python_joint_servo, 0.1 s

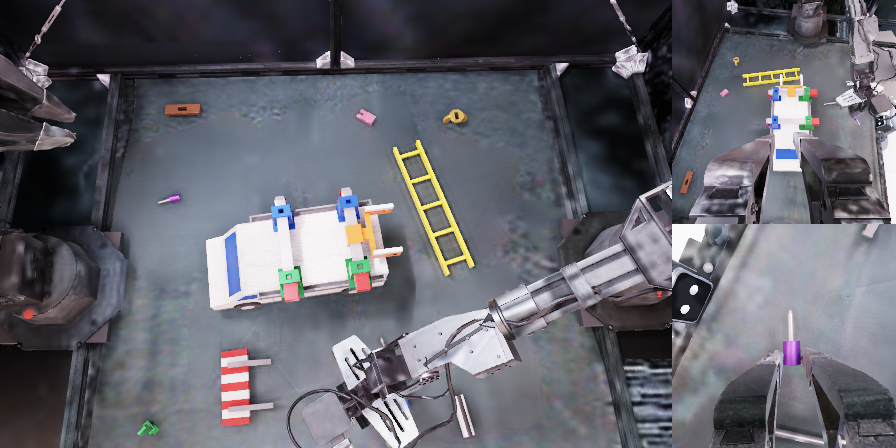R joints 20 21 9 12 33 -17, -205 1 56, -27 37 -89, 87 49 -6, 12. L joints 5 -41 -1 2 83 -2, 30 244 473, 9 -75 -66, -99 -13 1, 15. Camera -188 29 822, 34 -2 -94, -3 -100 1
right.servo_j([0.351, 0.361, 0.163, 0.211, 0.580, -0.288])
right.gripper.move(0.012)
left.servo_j([0.095, -0.723, -0.025, 0.026, 1.456, -0.043])
left.gripper.move(0.015)

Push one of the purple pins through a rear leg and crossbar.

right.servo_j([0.263, 0.300, 0.072, 0.276, 0.792, -0.212])
right.gripper.move(0.000)
